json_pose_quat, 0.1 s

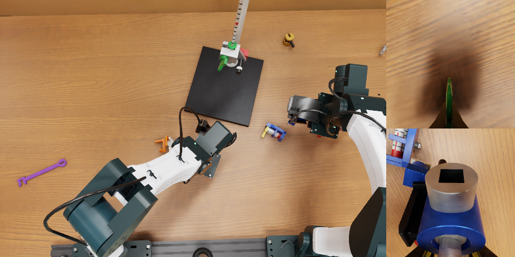R 331 -292 112, 29 0 -96, 92 -26 28, 28. L 248 13 15, 22 -8 -97, -40 -92 -1, 4. Camera 34 43 928, 32 -1 -95, -3 -100 0
{"right": {"position": [0.331, -0.292, 0.112], "rotation": [0.089, 0.785, 0.601, 0.119], "gripper": 0.028}, "left": {"position": [0.248, 0.013, 0.015], "rotation": [0.017, 0.972, -0.202, 0.115], "gripper": 0.004}}

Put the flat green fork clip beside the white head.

{"right": {"gripper": 0.000}, "left": {"position": [0.254, 0.010, 0.020], "rotation": [0.019, 0.973, -0.196, 0.122], "gripper": 0.000}}
